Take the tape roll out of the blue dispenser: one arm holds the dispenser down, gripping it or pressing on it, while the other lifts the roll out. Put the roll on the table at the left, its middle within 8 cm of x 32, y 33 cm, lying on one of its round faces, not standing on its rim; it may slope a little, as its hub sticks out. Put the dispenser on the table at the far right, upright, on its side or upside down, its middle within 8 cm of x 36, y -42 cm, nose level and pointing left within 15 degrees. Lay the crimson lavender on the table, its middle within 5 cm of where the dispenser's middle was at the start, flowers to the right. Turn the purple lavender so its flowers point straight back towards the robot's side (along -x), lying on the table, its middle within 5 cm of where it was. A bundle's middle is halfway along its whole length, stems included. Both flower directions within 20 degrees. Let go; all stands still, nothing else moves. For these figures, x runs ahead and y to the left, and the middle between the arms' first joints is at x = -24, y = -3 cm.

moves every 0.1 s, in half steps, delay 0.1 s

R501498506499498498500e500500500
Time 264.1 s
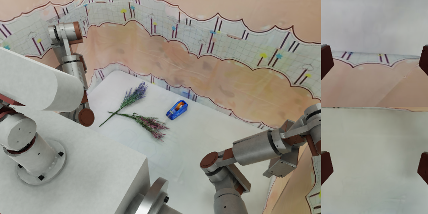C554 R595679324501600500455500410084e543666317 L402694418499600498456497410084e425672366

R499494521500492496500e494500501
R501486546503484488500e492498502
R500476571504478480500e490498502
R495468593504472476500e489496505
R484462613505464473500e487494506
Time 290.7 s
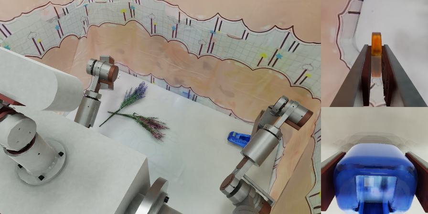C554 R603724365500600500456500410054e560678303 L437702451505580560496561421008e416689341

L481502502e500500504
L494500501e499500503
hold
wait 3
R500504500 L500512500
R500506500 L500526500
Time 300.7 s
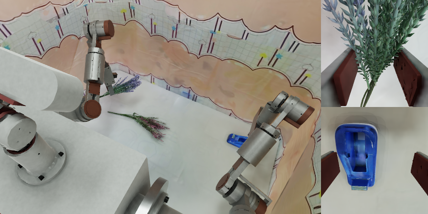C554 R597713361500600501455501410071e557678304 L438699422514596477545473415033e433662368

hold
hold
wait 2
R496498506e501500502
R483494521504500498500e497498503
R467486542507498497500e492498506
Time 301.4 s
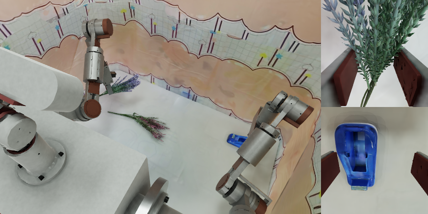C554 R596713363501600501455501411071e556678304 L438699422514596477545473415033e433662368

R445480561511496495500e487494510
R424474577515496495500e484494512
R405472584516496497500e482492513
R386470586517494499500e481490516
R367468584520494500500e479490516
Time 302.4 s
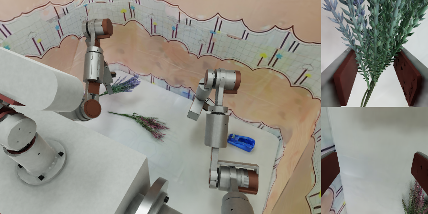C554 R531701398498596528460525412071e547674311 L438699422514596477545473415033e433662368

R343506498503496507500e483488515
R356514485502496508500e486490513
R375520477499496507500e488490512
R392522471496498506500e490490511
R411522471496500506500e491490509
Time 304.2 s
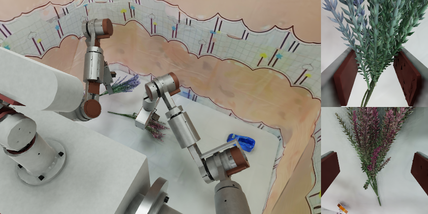C554 R483713391488596526458519411071e541671315 L438699422514596477545473415033e433662368

R498524510500498500500
R497524508
R497526508
R497528508
R497528508
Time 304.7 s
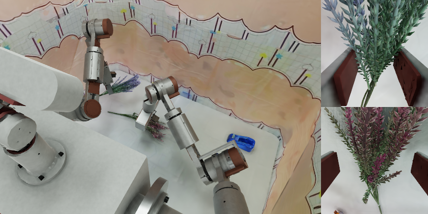C554 R482720394488596526459519411071e540672314 L438699422514596477545473415033e433662368

R496526506
R498524505
R498522505500500500487
R498520505500500500487
R497514503500500500494
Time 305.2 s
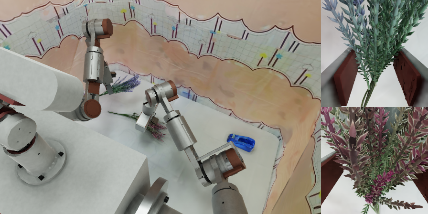C554 R482726395488596526458519411060e539673313 L438699422514596477545473415033e433662368

R498506501
hold
R500500500500498500460
R502500499500498500460
R502500499500500500460
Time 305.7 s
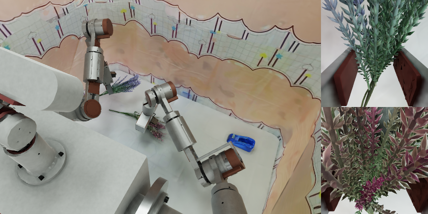C554 R482727395488596526459519411045e539673313 L438699422514596477545473415033e433662368

R500500500500500500460
R500500500500500500460
R500488500
R500476500
R500472500
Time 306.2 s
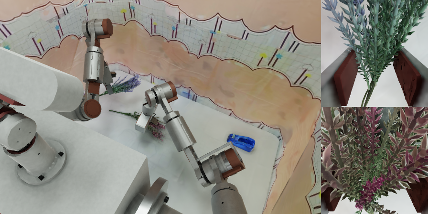C554 R482726395488596526459519411045e539673313 L438699422514596477545473415033e433662368

R500472500
R500472500
R500472500
R501482502
R500494500
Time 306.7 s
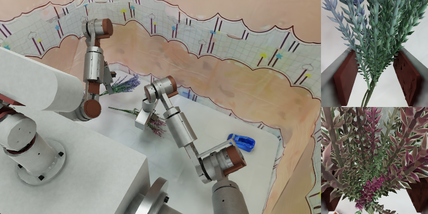C554 R482719395488596526459519411045e539671315 L438699422514596477545473415033e433662368

hold
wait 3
R506498508e498498501
R525492526e498498501
R549486543504500500490e500498500
R573482557505502502490e502500499
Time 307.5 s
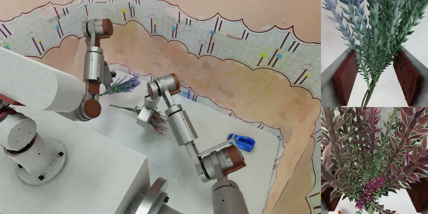C554 R486716400488596527460520411045e539670315 L438699422514596477545473415032e433662368

R597486561504502500490e502498499
R612496556e503498501
R618506545e504496500
R615516530498498501490e506496499
R607522516496496500490e505496502
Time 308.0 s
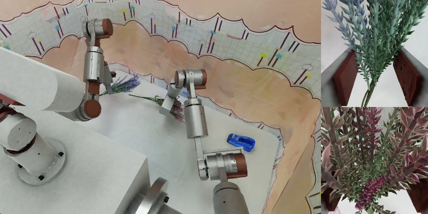C554 R514716413487595529461522410045e539669316 L438699422514596477545473415032e433662368

R591526506496498500490e505496502
R566524500496498500490e505496502
R539516498e505496502
R515506500e503498501
hold
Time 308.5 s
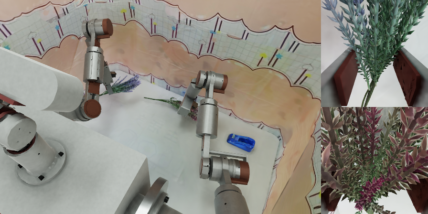C554 R529720414487596526463519409045e540668316 L438699422514596477545473415032e433662368

hold
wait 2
L500500500502502499490e499502498
L501500502503508501490e499502498
L503502503505516502490e500504496
L505504502507526501490e499508494
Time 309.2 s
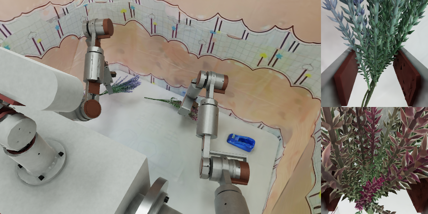C554 R529720414487596526463519409045e540669316 L438698422512597478539475411032e433662368

L508508503509534500490e497510493
L511510504510540502490e496512491
L512510501511546504490e497514488
L514510502512552503490e496516486
L514512502511556504490e494518487
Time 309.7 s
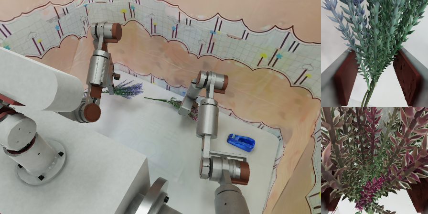C554 R529720414487596526463519409045e540669316 L441700423503599485501484401032e432665366

L515514500510560507490e493518485
L517516499510564507490e492520484
L519518498508566507490e492520484
L519520498507566510490e491520485
L520522495505568511490e490520483
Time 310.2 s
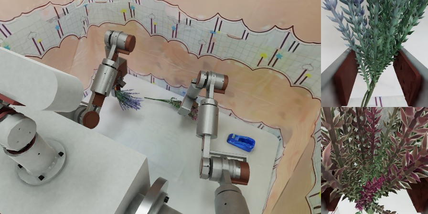C554 R529720414487596526463519409045e540669316 L446704423490599495444490418032e431670362

L519522493503570512490e490520483
L518524492501568513490e490520483
L519524489500566513490e490520483
L519524489498566514490e489518485
L516524488498562514490e489518485
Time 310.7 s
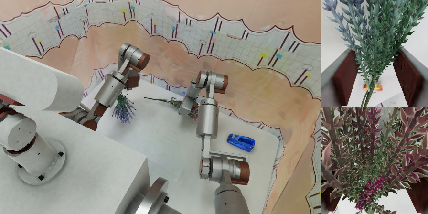C554 R529720414487596526463519409045e540669316 L451710421478597506407481468032e428674358

L515524489498558514490e489518485
L515524489496554515490e490516487
L512522488496548515490e490514489
L510520489497542512490e492512488
L507518492496536511490e493510490
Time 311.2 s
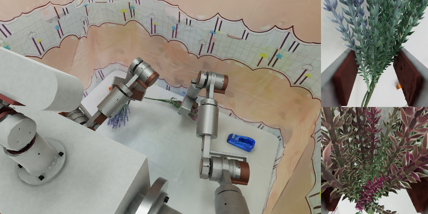C554 R529720414487596526463519409045e540669316 L454716418470594515406468515032e426678355

L507514492495528509490e495508494
L506510493496520506490e496506495
L503506497499512503490e497504497
Le497502499
hold
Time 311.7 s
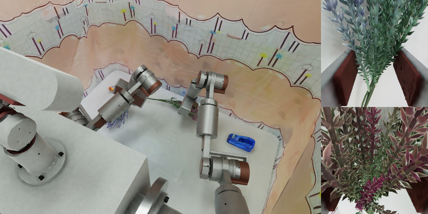C554 R529720414487596526463519409045e540669315 L455719417468593518412464530032e425680354

hold
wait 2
R500512500 L500512500
R500522500 L500522500
R500528500498500501490 L499528498
R500524500 L499524498
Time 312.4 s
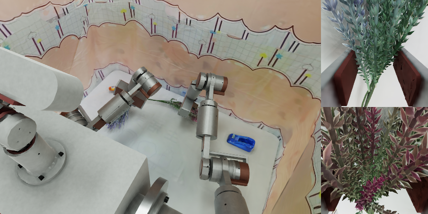C554 R529724414487596525463519409045e540669315 L455722417468593518412464531032e424680353

R500512500 L500512500
Re513502500
R500500500500500500525e513500500 L500500500500498500524
R500500500500500500525 L500500500500498500524
R500500500500500500518 L500500500500500500517
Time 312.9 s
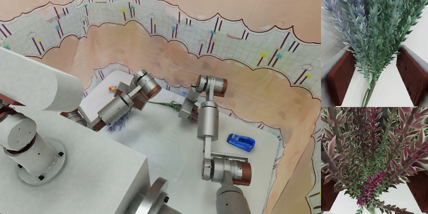C554 R529726414487596525463518409069e542669315 L455724417468593518412464530055e423681353

hold
hold
hold
R501488497 L504490498
R502476495 L508478494
R504474494 L508474494
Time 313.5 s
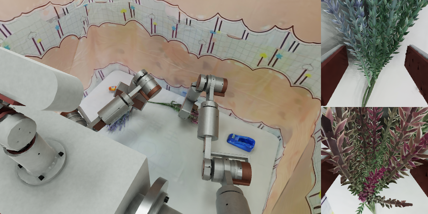C554 R529724413487596525463519409069e542669315 L456723416468593518412464530055e424681353

R506474493 L509474496
R503472492 L509472496
R502482495e520500500 L507482497
R503484497e522500501 L507482497
R506478495 L509476496
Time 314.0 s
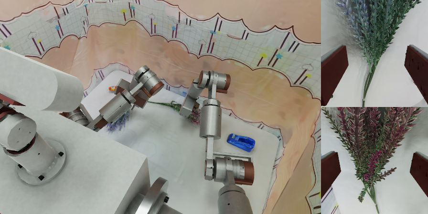C554 R530718412487596525463519409069e544669315 L458717415468593518412464530055e427678354

R504472494 L509474496
R503472492 L509474496
R504472494 L509472496
R505484496 L507482497
R501494497e513500500 L504494498
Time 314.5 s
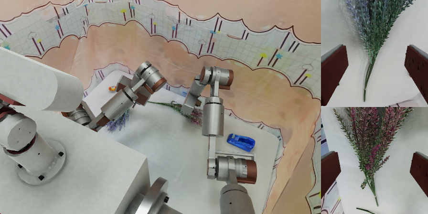C554 R531712410487596525463519409069e546669316 L460710414468593518412464530055e429676354

Re513500500
hold
hold
hold
hold
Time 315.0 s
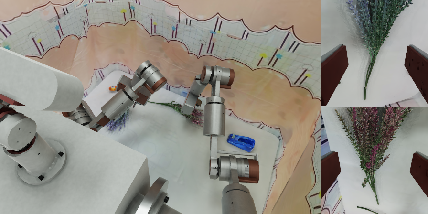C554 R531711410487596525463519409069e547669316 L460710414468593518412464530055e429676354

hold
hold
hold
hold
hold
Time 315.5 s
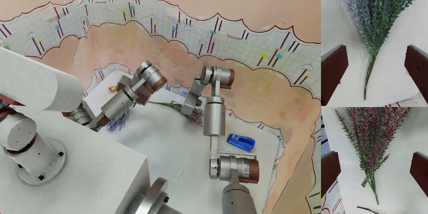C554 R531711410487596525463519409069e547669316 L460710414468593518412464530055e429676354

hold
hold
hold
hold
hold
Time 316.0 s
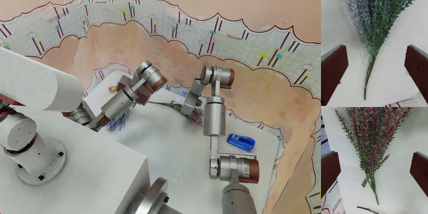C554 R531711410487596525463519409069e547669316 L460710414468593518412464530055e429676354

done
